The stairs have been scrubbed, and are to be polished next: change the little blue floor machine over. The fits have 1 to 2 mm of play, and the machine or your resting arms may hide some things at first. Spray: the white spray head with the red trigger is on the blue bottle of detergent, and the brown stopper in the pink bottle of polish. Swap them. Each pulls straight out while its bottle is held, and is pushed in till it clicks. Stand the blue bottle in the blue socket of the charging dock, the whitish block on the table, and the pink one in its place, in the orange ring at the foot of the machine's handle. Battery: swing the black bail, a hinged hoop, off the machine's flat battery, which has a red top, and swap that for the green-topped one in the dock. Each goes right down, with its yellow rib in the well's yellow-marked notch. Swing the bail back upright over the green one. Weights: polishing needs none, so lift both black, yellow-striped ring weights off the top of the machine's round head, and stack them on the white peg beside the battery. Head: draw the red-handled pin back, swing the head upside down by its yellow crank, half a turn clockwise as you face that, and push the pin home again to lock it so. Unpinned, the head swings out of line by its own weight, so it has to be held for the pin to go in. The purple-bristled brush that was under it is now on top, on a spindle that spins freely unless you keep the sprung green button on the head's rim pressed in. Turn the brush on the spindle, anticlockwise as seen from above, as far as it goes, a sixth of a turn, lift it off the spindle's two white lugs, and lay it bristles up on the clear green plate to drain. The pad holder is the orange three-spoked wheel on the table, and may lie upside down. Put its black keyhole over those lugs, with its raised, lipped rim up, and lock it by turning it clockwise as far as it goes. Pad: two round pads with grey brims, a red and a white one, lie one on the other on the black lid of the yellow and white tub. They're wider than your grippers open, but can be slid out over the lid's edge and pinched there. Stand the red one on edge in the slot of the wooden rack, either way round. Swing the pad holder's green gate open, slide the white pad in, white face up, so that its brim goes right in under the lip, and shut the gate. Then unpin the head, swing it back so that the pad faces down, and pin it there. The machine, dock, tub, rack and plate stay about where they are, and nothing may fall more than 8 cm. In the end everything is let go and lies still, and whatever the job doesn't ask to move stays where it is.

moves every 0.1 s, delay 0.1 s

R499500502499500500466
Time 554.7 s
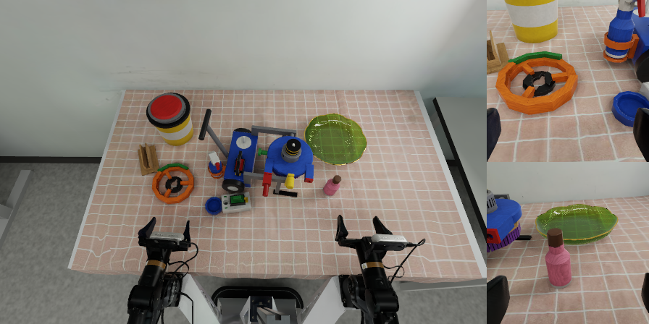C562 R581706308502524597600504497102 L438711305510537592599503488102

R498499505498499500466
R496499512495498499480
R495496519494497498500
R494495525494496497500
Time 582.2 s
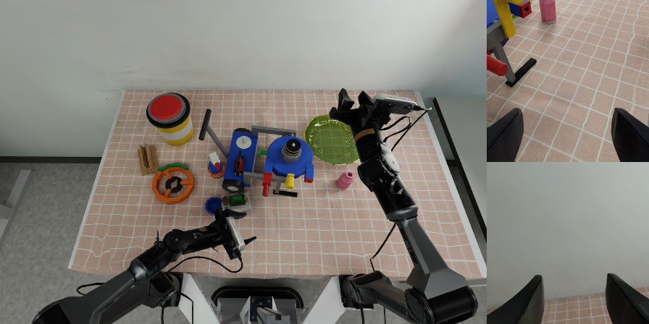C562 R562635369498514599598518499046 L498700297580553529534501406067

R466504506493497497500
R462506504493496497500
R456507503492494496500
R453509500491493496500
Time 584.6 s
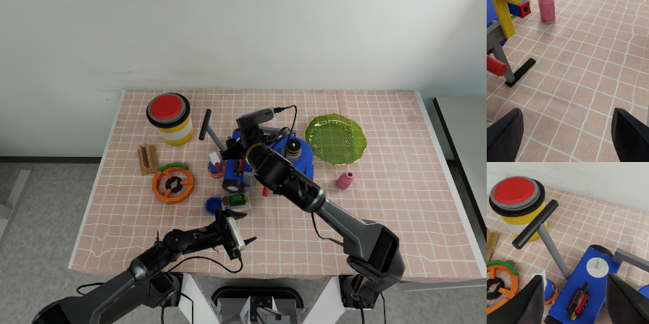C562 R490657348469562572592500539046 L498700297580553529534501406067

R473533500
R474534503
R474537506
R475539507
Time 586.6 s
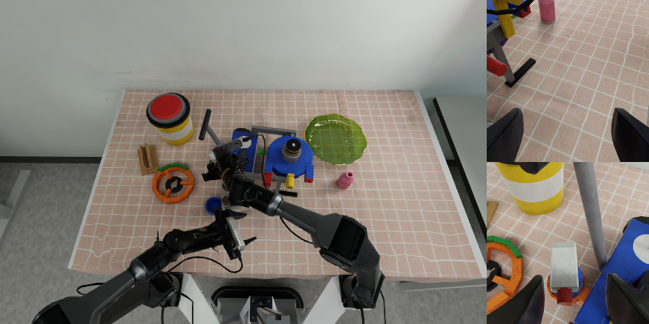C562 R473695351468564570591500542046 L498700297580553529534501406067

R493503497
R494502497
R494502497
R493502497
R494503497
R496502498
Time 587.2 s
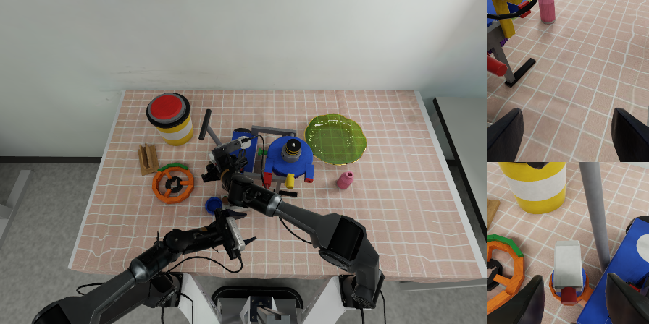C562 R472696351467564569590499543046 L498700297580553529534501406067

hold
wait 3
R499501502
R498502504
R495506510
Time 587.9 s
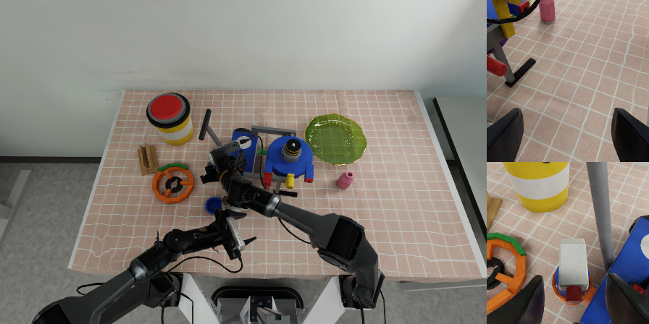C562 R471697351467564569590499544046 L498700297580553529534501406067

R492508515
R491511520
R492513523
R494511520
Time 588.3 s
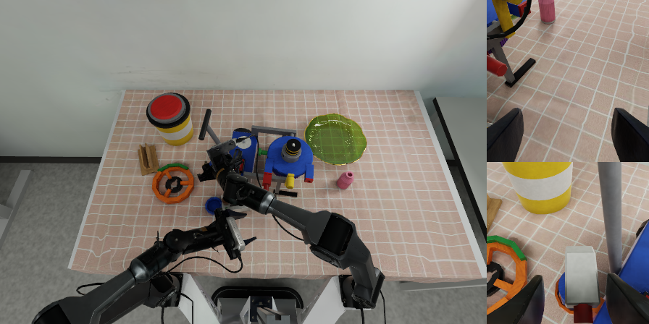C562 R468701355466564569590499544046 L498700297580553529534501406067

R496507516499501501500
R498502510
R500499506
R501497503
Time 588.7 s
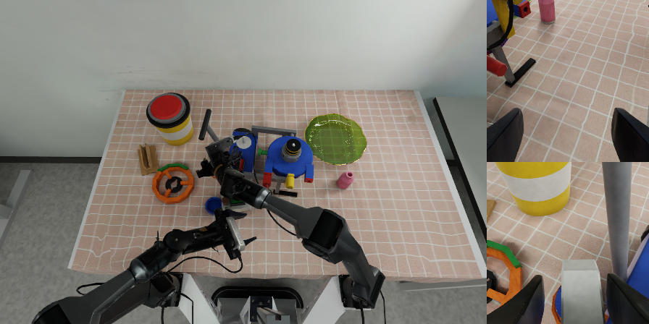C562 R466704359467564569590500544046 L498700297580553529534501406067

R502497503
R502497503
R502497503
R502498502500500500460
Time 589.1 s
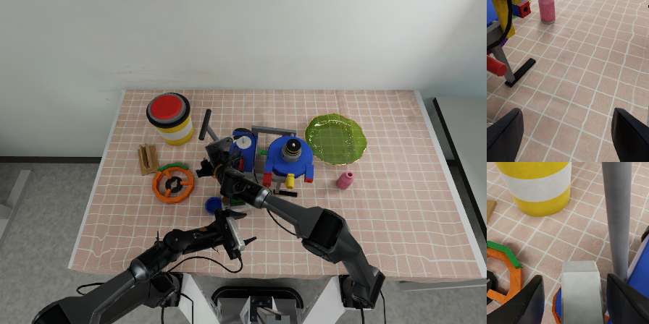C562 R466704359467564569590500544046 L498700297580553529534501406067

R501498502500500500460
R501499501500500500469
R500499500500500500476
R500499500500500500476
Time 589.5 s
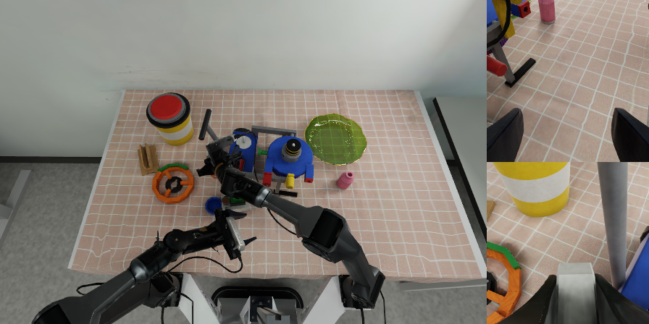C562 R467704359467565569590500544025 L498700297580553529534501406067

R500499500500500500476
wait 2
R500498500
R500496500
R501492500
R502489500
R502483500
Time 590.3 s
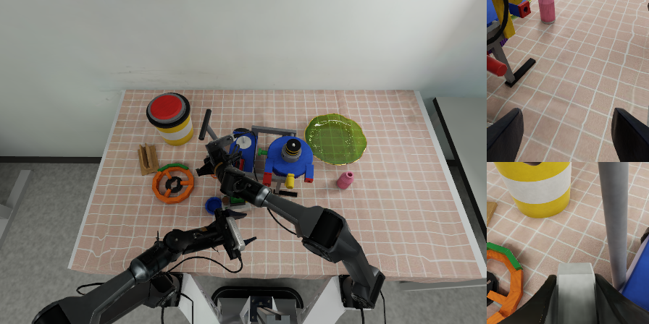C562 R466703359466565568590500544025 L498700297580553529534501406067

R502478500
R502471500
R503466500
R503469500
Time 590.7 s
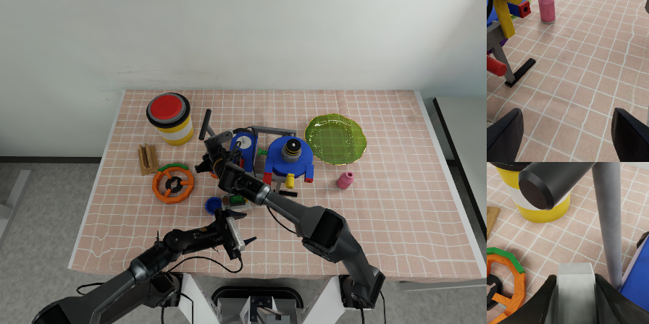C562 R466697359467565568590500544025 L498700297580553529534501406067

R503475499
R502485499
R502492500
R501496500
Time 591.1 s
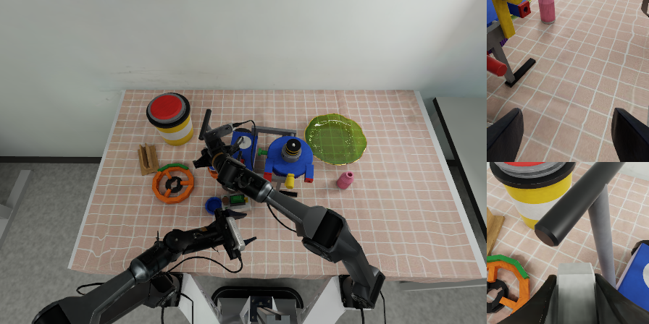C562 R466690359466565568590500544025 L498700297580553529534501406067

R501497500
R501497500
R501497500
R501498500
R501498500
R500498500
R500498500
R501498500
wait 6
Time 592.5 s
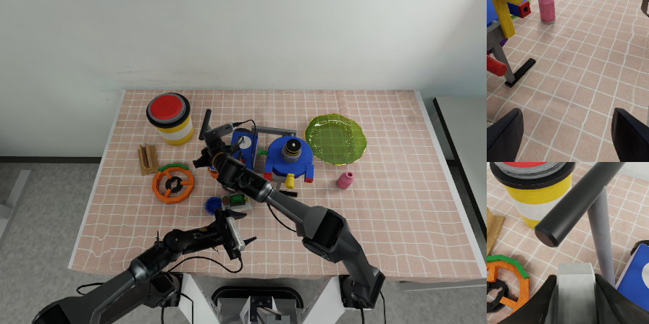C562 R467689359466565568590500544025 L498700297580553529534501406067

hold
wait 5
R503494496 L497504503500499502500
R508489492 L493508506500497504500
R515481484 L487514511500494507500
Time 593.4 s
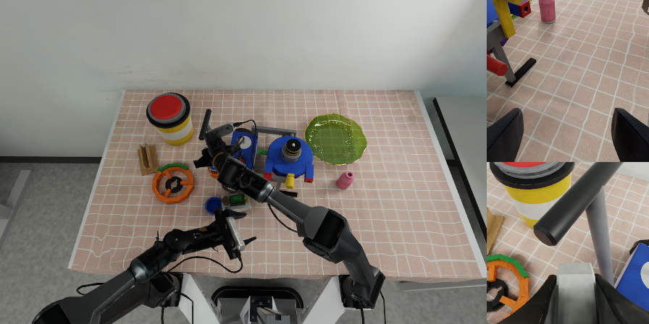C562 R468688359467565568590500544025 L498701297579554530534502406067

R520476478 L482519515500491510500
R522474475 L479522518500490511500
R523476473500498500490 L476522520501489511500
R524479472 L475523521502488511500
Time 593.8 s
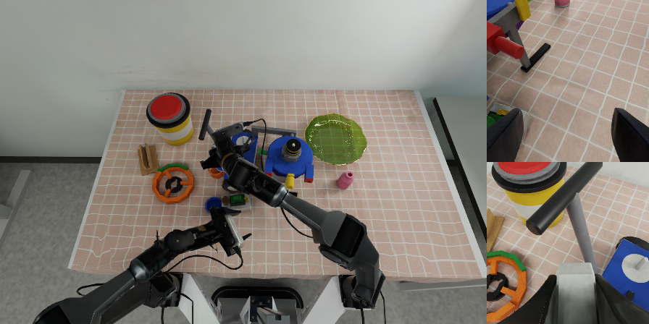C562 R475680353467564569590500543025 L494704301572560535539507408067

R526481471 L474524521502488511500
R517488478 L480519516501490509500
R519490478499498499490 L480515516502491508500
R524492477498498498490 L479514518503490507500
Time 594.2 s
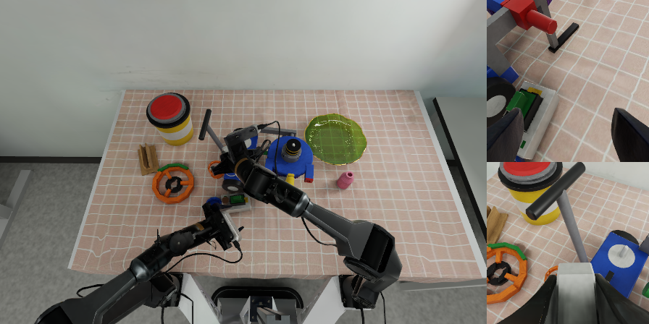C562 R484672345465564569590501545025 L487708307561565546547516413067

R529491474498498498490 L477514521504490508500
R520493479498498498490 L482512516503491506500
R521497479498496498490 L483510515503492505500
R525501477497495497490 L483508516504492505500
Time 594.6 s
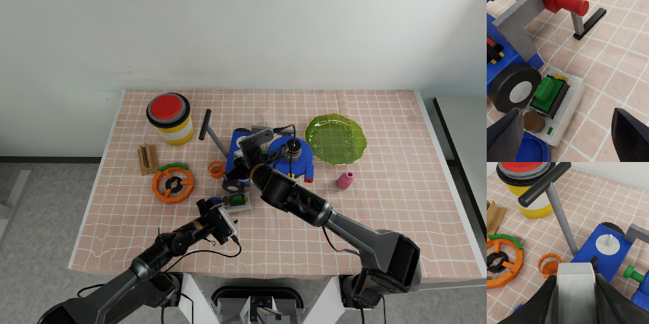C562 R492668339465564568589501545025 L482710312554566553552523418067

R530502475497494497490 L482507518506492505500
R521501482497495498490 L486506514505494503500
R523503483497495498490 L488505513505495503500
R527506480497493497490 L489504513505495502500
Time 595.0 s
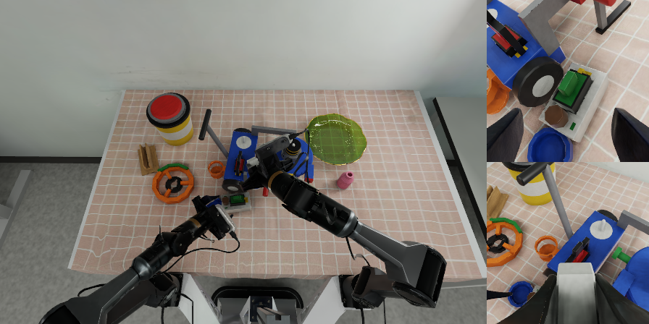C562 R502667332463567565587500549025 L478710317548564560556530423067

R532508476496492497490 L488502514507495502500
R522506482497493498490 L490503511505496502500
R520507480498493499490 L493503510505498501500
R522510477498492499490 L495502509505499500500
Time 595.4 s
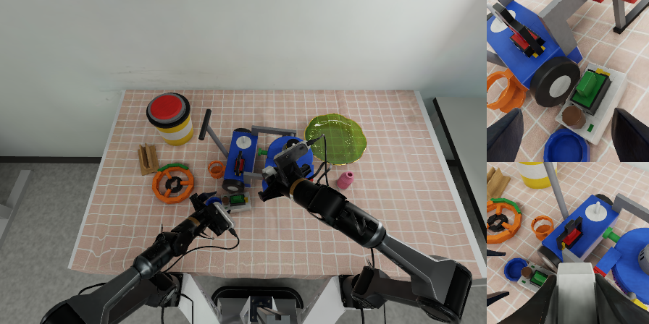C562 R512668325461569560584499555025 L476710320545561566558536427067

R526511473497491499490 L495500510506499499500
R517507480498492500490 L496501508504500499500
R515508479499492501490 L500501506504501498500
R518512475499491501490 L503501503504503497500
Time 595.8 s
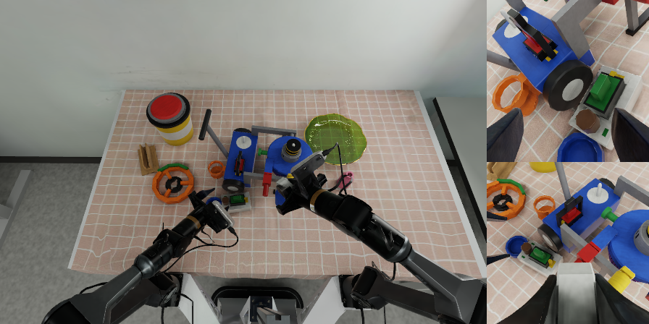C562 R521670317457571556579500561025 L474709323543557570558542430067

R521514471499490501490 L504501502504504497500
R514510478499492501490 L504501501502503497500
R511511477500492502490 L507502499501504497500
R512515474501491502490 L509503497501505496500
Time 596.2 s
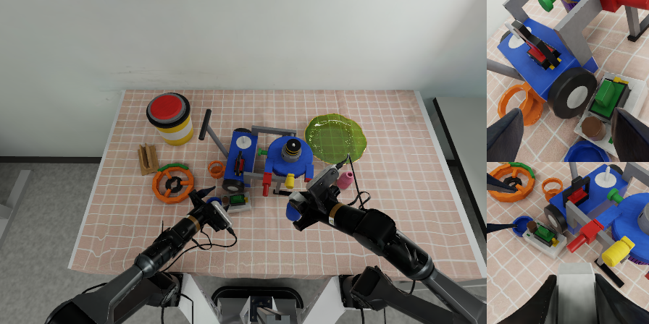C562 R529674308452571552574500567025 L475708324547553571556544430067

R515518469501490503490 L511504495501507496500
R509513477500492503490 L509504495500505496500
R504517479501491504490 L514507491498508496500
R501524478502490504490 L519510487496511494500
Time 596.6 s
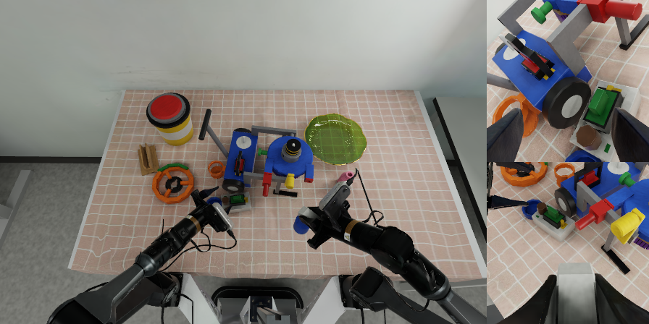C562 R535680299446569548568501574025 L478708324553550569553544428067

R498519483502492504490 L516509489496509495500
R488518496502494504490 L522513485494512495500
R479519506502495505490 L527518483492514494500
R471521515502496504490 L529521483490515493500
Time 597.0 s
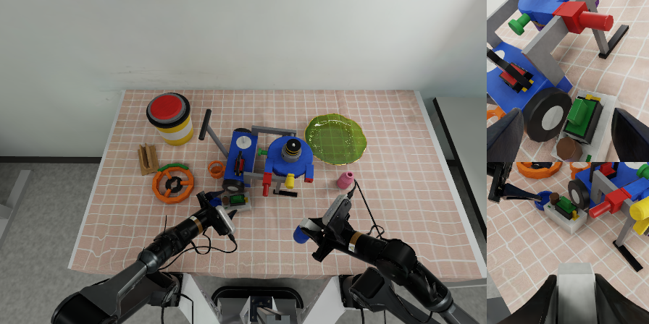C562 R535686295441566547562500578025 L483710321561550561546541421067

R466523521500498503490 L529520483489514493500
R464522524 L527519484489513493500
R474515517 L519512489492509494500
R475517514 L519510490492508493500
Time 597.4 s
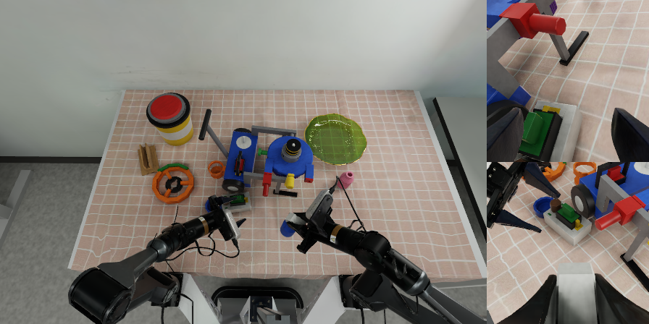C562 R527694301439565546561501579025 L491717316571553546535530411067

R473523514 L520510490492509492500
R470524515500499501490 L521512489491509492500
R474522513 L518509490492508493500
R479520510 L517509489492507493500
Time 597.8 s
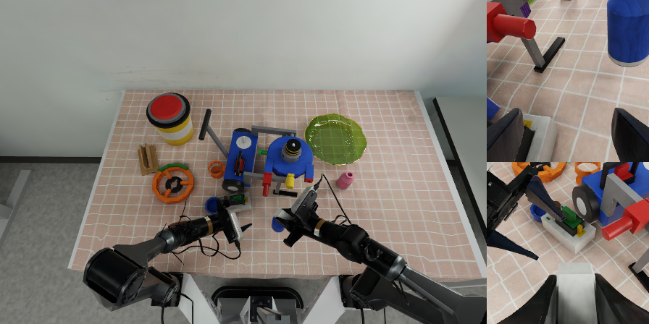C562 R519702306439565546560501580025 L497721313579552534528520406067

R483515507 L517509488491507493500
R485514505500499500490 L516508488491507493500
R487513504 L514506488492506493500
R489512503 L512505489493505494500
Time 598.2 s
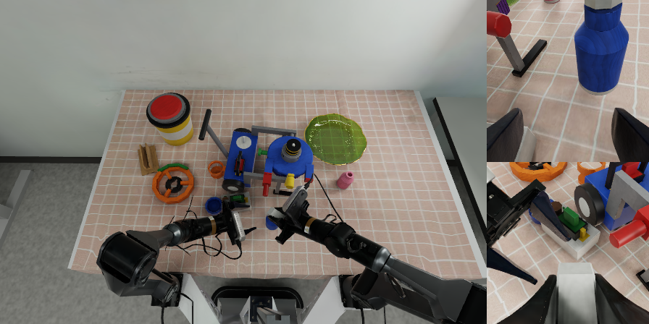C562 R515705308439565546560500580025 L500724311582550526523512404067

R492509502 L509503491495504495500
R494507501 L509503491495504495500
R496505501 L509503491495504495500
R496505501 L509504490494504495500
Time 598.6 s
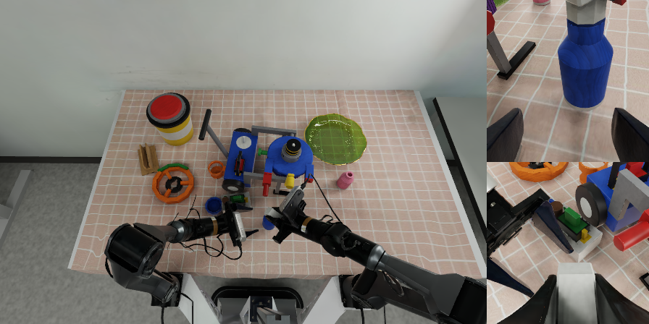C562 R514707309439564546560500580025 L503726309585548521520506402067

R496505500 L509503490494505495500
R497505500 L508502492495504496500
R497503500 L506500493497503497500
R498502500 L504499495497501497500
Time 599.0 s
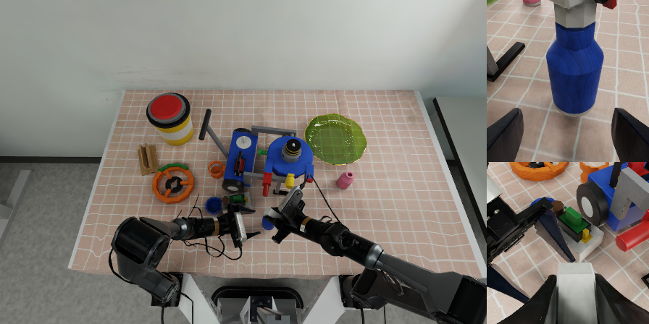C562 R513708309439565545560501580025 L504727308587547517518503402067

L503500495497501498500
L503500495497501498500
L503500495497501498500
L503499496
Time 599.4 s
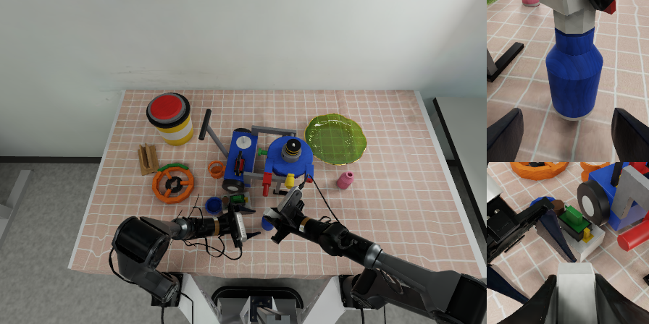C562 R513708309439565545560501580025 L505727308587547516517502402067

L502500497
L501500498
hold
hold
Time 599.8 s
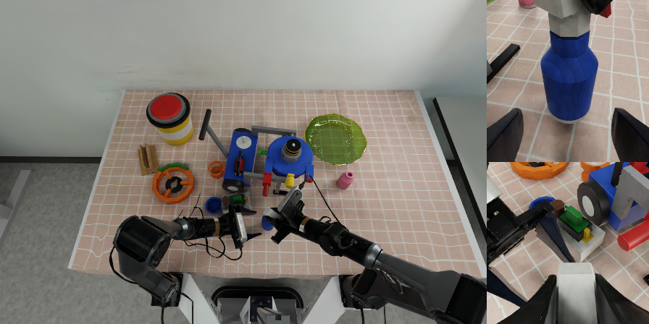C562 R513708309439565545560501580025 L505727307588546515517500401067

hold
R500501500 L502501500
R500502500 L505502501
R500506500 L511506503
R501510499 L517508507
R501514499500501499490 L521509510
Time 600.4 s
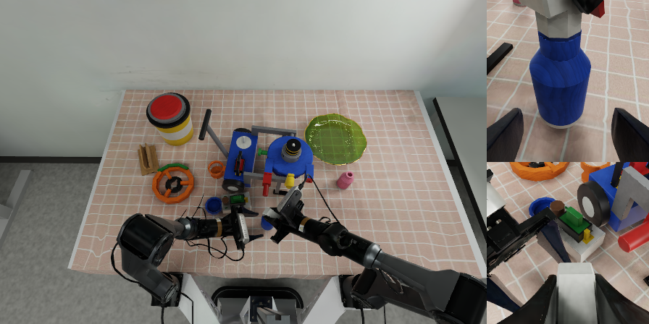C562 R512709309439565545560501580025 L508728306588546513515499401067

R501515498 L524510511502498499500
R501512499 L519508510502498499500
R501510499500501499490 L515506508502498500500
R501506499 L508502506
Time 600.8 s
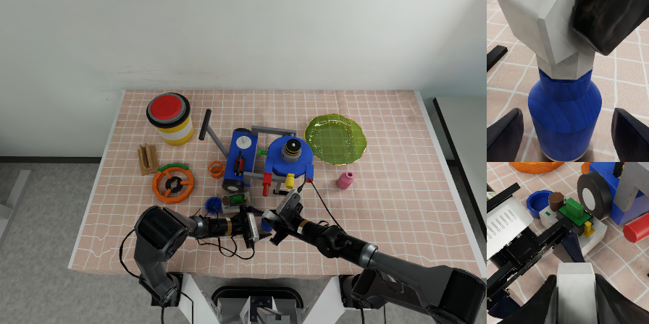C562 R512713309440565546560500580025 L515732308588546514516499401067

R502504499 L504501505
R502502499 L500501504
R502502499 L499501504
R501502499 L499501504
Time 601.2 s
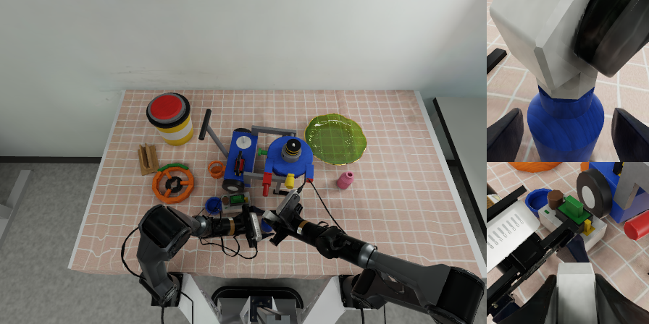C562 R513713309440565546561500579025 L516732308588546514516499401067

R501502499 L499500504
L499500503502499500460
L499501502501499500460
L499501501501500500460
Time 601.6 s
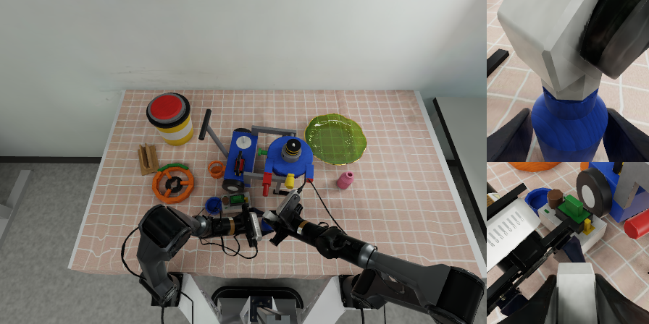C562 R513714309440565546561500579025 L516732309588545515517500401049

L500501500500500500460
L500501500500500500460
L500500500500500500460
hold
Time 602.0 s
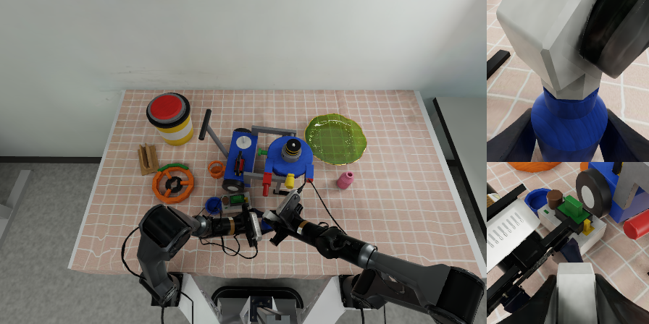C562 R513714309440565546561500579025 L516732309588545515517501401046

hold
R500499500
R500496500
R500491500499499500490
R500486499
R500479499
R499473500
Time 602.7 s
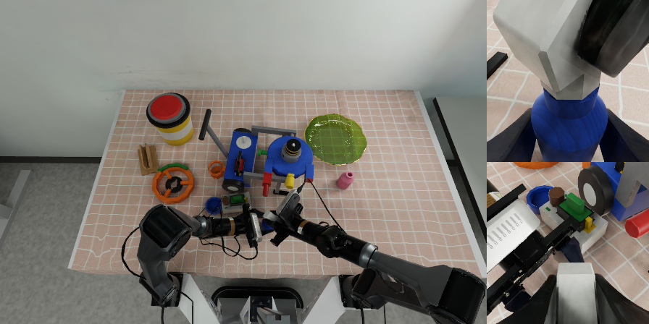C562 R513713308440567544560500580025 L517732308588545515515502401046

R499464501 L498502502
R500461502 L498502502
R501472502
R501476501
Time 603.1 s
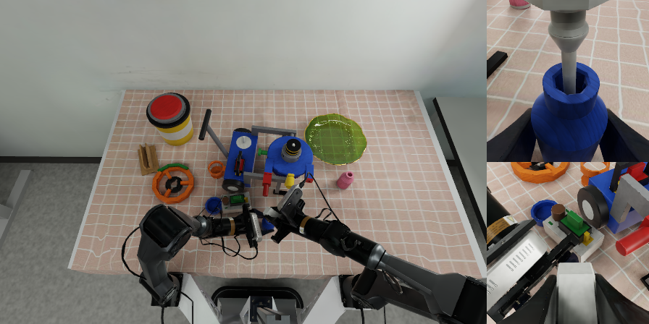C562 R513704309440566545560500580025 L517732308588545515516501401046

R501477501
R501476501
R502478501
R502481501
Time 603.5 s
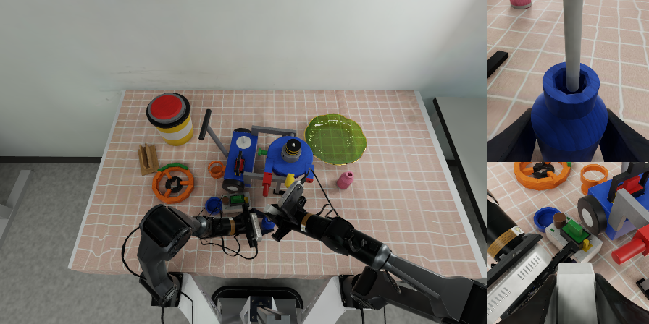C562 R513698308440566545560500580025 L517732308588545515516501401046

R502484501
R501485501
R501485501
R501484501
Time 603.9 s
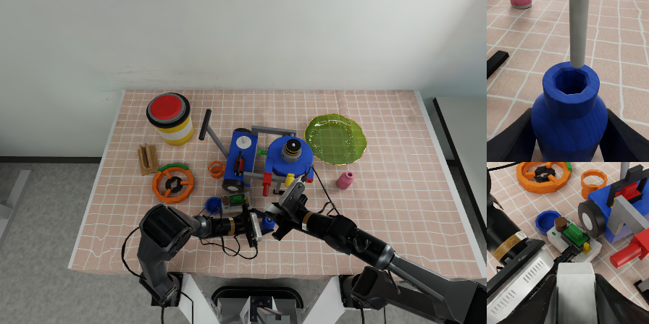C562 R513694308440566544560501580025 L517732308588545515516501401046

R501485501
R501488501
R501491501
R502492501
